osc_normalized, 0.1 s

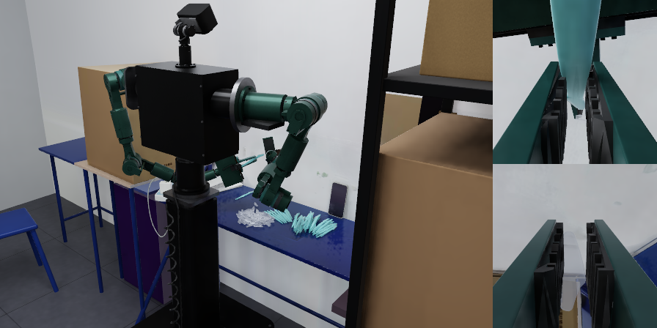R 500 58 276, 77 58 -27, -8 -33 -94, 12. L 409 86 265, 64 -68 35, 13 -35 -93, 10. Camera -1037 -1085 920, 72 60 -34, 64 -77 0

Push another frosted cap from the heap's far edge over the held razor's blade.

[0.011, -0.013, -0.004, 0.000, 0.000, 0.000, 0.84, 0.001, -0.001, 0.004, 0.000, 0.000, 0.000, 1.00]
